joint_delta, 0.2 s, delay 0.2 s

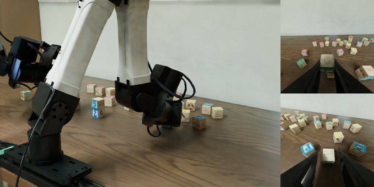R joints -18 117 29 58 -36 -19, 404 -277 38, 85 34 -41, 37 -93 0, 50. L joints -47 100 22 59 -46 -13, 334 77 115, 97 3 -24, 2 -100 -3, 29. Camera -368 -766 341, 77 59 -25, 61 -79 1

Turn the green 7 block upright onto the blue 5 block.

R506554511538513511499 L508522519520518503489
